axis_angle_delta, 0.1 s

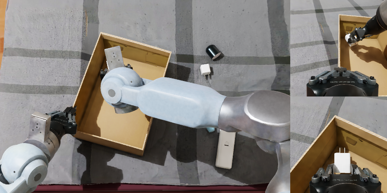R 604 128 52, 50 12 -86, 23 -97 0, 40. L 468 234 107, 67 -23 -71, -29 -96 3, 3. Camera 115 40 1234, 32 0 -95, -1 -100 0

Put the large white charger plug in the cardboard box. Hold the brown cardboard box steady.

right position: 0.3 0.0 -2.3; rotation: -0.85 -0.12 -0.51 0.5; gripper: 2.6
left position: 0.0 0.0 0.0; gripper: 0.0
